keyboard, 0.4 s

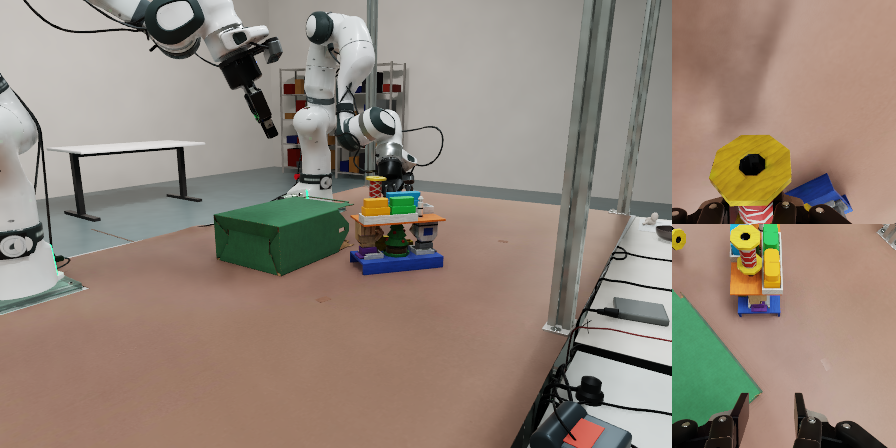R -144 52 1060, 41 91 4, 22 -6 -97, 39. L 171 314 1404, 0 81 -58, 95 -18 -25, 29. Camera 397, 0 24 97, 100 0 0

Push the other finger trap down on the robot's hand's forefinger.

R> a22 r12 s13 q4 j4 L> d4 r20 s17 k2 e13 l9 x29
